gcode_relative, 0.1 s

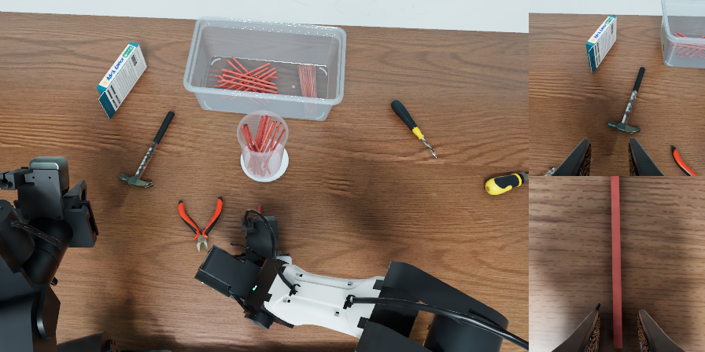R 201 10 14, 50 2 -87, 6 -100 1, 25. L 247 286 232, 88 2 -48, 3 -100 0, 23. Camera 1 -2 858, 40 1 -91, 4 -100 0

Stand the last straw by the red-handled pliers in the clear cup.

T1 G91 G1 X0.0 Y0.0 Z0.0 A0.0 B0.0 C0.0 S22.5
T2 G91 G1 X0.2 Y-0.8 Z-0.2 A-0.2 B0.1 C-0.4 S24.1
